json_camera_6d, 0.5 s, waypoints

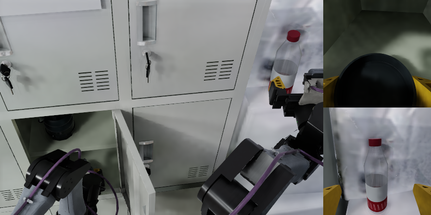R 332 -65 873, 3 -81 58, 100 -1 -6, 92. L -274 230 1230, -30 -41 86, 95 -21 23, 87. Camera 1112, 3 -67 -74
{"right": {"position": [0.332, -0.065, 0.873], "rotation": [-0.057, -0.585, -0.809, 0.998, -0.010, -0.063], "gripper": 0.092}, "left": {"position": [-0.274, 0.230, 1.230], "rotation": [-0.084, -0.889, -0.449, 0.951, -0.207, 0.232], "gripper": 0.087}}

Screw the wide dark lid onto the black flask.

{"right": {"position": [0.208, -0.042, 0.831], "rotation": [0.044, -0.546, -0.836, 0.951, -0.234, 0.203], "gripper": 0.093}, "left": {"position": [-0.252, 0.235, 1.126], "rotation": [-0.163, -0.885, -0.435, 0.962, -0.241, 0.130], "gripper": 0.045}}
